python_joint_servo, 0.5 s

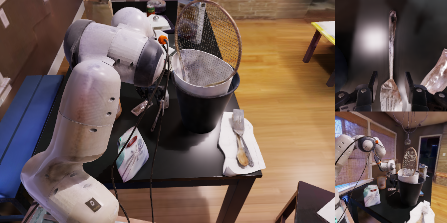R joints -24 33 25 -108 -35 130 -150, 611 -49 90, -6 -21 -98, 10 97 -22, 41. Camera -227 -269 903, 69 13 -71, 19 -98 0
arm.servo_j([-0.414, 0.570, 0.433, -1.892, -0.603, 2.268, -2.626])
arm.gripper.move(0.041)

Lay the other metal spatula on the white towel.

arm.servo_j([-0.413, 0.641, 0.402, -1.893, -0.663, 2.330, -2.591])
arm.gripper.move(0.040)
